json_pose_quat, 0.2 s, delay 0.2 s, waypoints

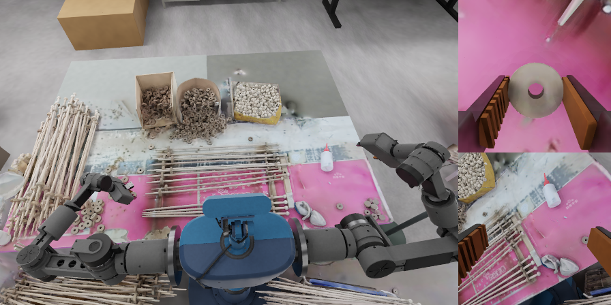R 296 -486 452, 57 -1 -82, -53 -77 -35, 68. L 374 477 43, 19 -26 -95, -79 -61 1, 34. Camera -179 25 1212, 55 -3 -84, -6 -100 -1
{"right": {"position": [0.296, -0.486, 0.452], "rotation": [0.095, -0.898, 0.325, -0.283], "gripper": 0.068}, "left": {"position": [0.374, 0.477, 0.043], "rotation": [0.075, 0.886, -0.434, 0.146], "gripper": 0.034}}

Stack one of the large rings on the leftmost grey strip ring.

{"left": {"position": [0.375, 0.477, 0.059], "rotation": [0.075, 0.887, -0.431, 0.149], "gripper": 0.027}}
